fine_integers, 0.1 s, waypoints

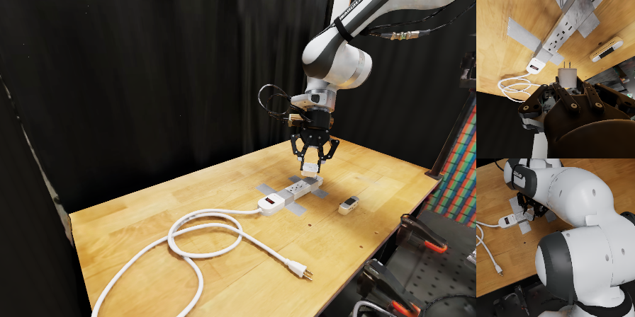R 469 -10 127, -29 40 -87, -79 -61 -2, 43. Camera 146 543 460, 68 -58 -45, -64 -77 3
46862,-956,12710,-25401,12454,6551,4308

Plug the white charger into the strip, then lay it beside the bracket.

42650,-607,11482,-28301,10124,3961,291
